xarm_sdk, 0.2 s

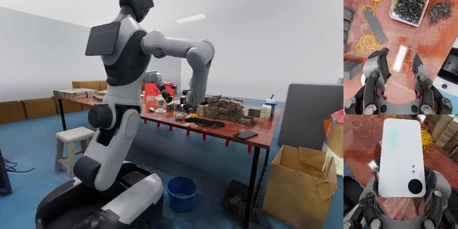R 330 -276 115, 65 57 -50, 69 -72 8, 88. L 406 -29 138, 19 -45 -87, -95 -31 -5, 41. Camera -735 -868 381, 79 56 -25, 58 -81 1
right.set_servo_cartesian([330.3, -276.3, 115.2, 170.4, -59.5, 52.1])
right.set_gripper_position(622)
left.set_servo_cartesian([405.9, -28.8, 137.8, -176.7, -29.3, -73.6])
left.set_gripper_position(289)

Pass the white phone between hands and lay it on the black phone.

right.set_servo_cartesian([307.8, -339.0, 106.9, 170.4, -57.7, 38.5])
right.set_gripper_position(332)
left.set_servo_cartesian([406.4, -51.6, 124.9, -178.1, -30.0, -58.9])
left.set_gripper_position(280)
